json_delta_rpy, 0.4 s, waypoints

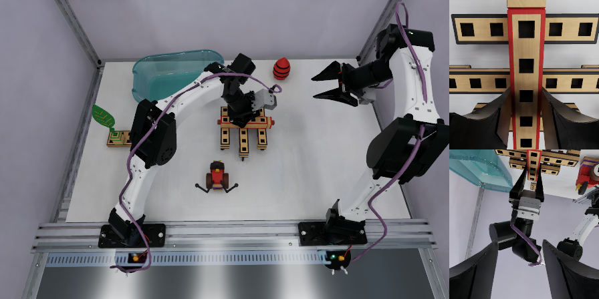R 347 -245 284, 21 62 -75, -97 5 -23, 50. L 363 -45 97, 1 -48 -88, -100 1 -2, 31. Camera -165 17 872, 48 0 -88, -1 -100 -1

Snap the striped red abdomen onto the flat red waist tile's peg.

{"right": {"position": {"x": 0.1, "y": 0.7, "z": 0.9}, "rotation": {"roll": 0.0, "pitch": 0.1, "yaw": 0.1}, "grip": 0.60}, "left": {"position": {"x": -2.4, "y": -3.1, "z": -9.7}, "rotation": {"roll": -1.5, "pitch": 0.6, "yaw": 0.4}, "grip": 0.20}}
